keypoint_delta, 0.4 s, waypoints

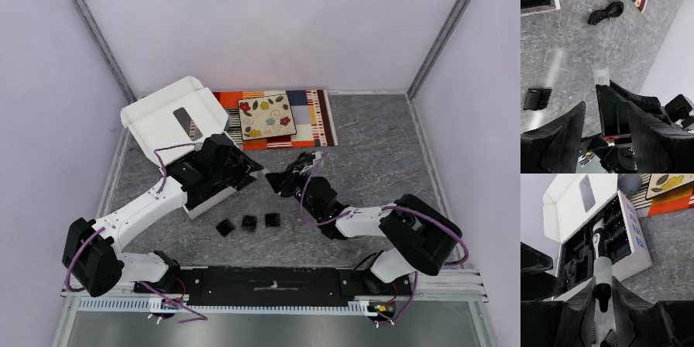R 8 800 450, -59 8 80, 60 71 37, 15. L -41 764 441, 49 66 57, 55 -74 38, 43. Camera 944, -3 87 49, 100 3 0

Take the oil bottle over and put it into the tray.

R502499497505491503496480500 L507506503505493502501501501
